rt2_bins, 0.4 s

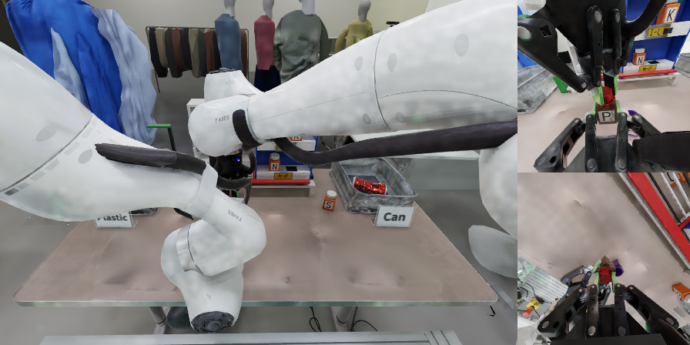R 442 77 135, 0 -1 -100, 72 -69 1, 27. L 443 78 91, 98 2 -20, 2 -100 0, 39. Camera -58 15 561, 83 -3 -55, -2 -100 2

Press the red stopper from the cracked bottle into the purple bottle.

0 128 127 143 128 129 128 255 128 128 127 128 128 128 255
